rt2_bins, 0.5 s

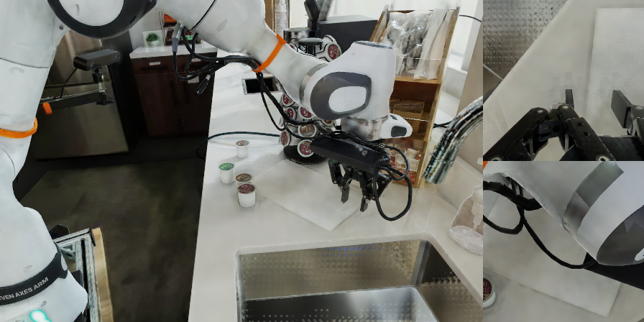R 661 -115 34, -2 0 -100, -30 95 1, 45. Camera 203 -564 493, 34 81 -49, 90 -42 -7

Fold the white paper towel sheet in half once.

0 128 128 118 128 128 128 125
